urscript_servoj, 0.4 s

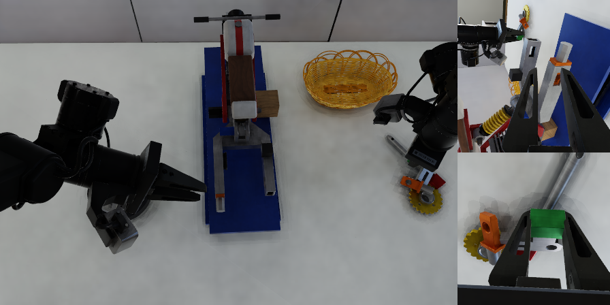R joints 3 126 -93 56 0 -55, 368 -316 23, 4 -2 -100, 84 -54 5, 28. L joints -24 101 -58 13 -60 128, 245 66 146, -7 -91 -41, -19 41 -89, 23. Camera 37 12 684, 45 1 -89, 2 -100 0
servoj([0.0507, 2.1930, -1.6219, 0.9811, -0.0030, -0.9599]) # right
rq_move(182) # right
servoj([-0.4219, 1.7571, -1.0171, 0.2183, -1.0406, 2.2276]) # left
rq_move(194) # left

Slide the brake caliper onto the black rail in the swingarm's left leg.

servoj([0.0492, 2.1854, -1.6637, 1.0303, -0.0030, -0.9632]) # right
rq_move(255) # right
rq_move(195) # left
